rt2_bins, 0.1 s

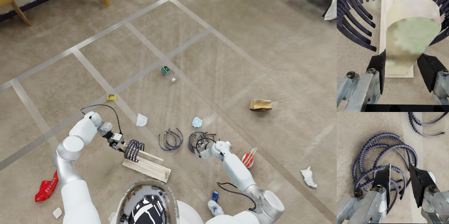R 514 -244 124, 36 28 -89, 75 47 46, 23. L 456 232 164, -33 -56 -76, -93 33 16, 38. Camera 57 -30 1510, 45 0 -89, 3 -100 2

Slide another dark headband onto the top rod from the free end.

0 128 118 126 119 129 132 193 128 128 128 128 128 128 255
